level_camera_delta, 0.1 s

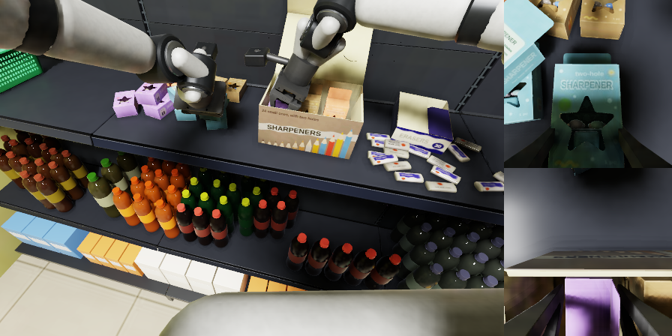R 59 321 484, -34 94 10, 28 0 96, 45. L -96 332 511, 11 76 64, 98 0 -17, 44. Base. Camera 386, 0 73 69, 100 0 0

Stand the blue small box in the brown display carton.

R499478499499500500501 L500479499500501501496
